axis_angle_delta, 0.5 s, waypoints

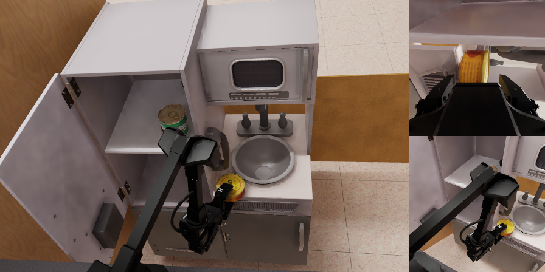R 328 -109 99, 94 -29 -19, 18 -5 98, 55. Camera -201 -250 891, 67 21 -72, 14 -98 -15

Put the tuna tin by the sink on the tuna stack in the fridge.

position: 0.0 0.1 -0.2; rotation: 0.73 0.63 -0.28 0.7; gripper: 5.2
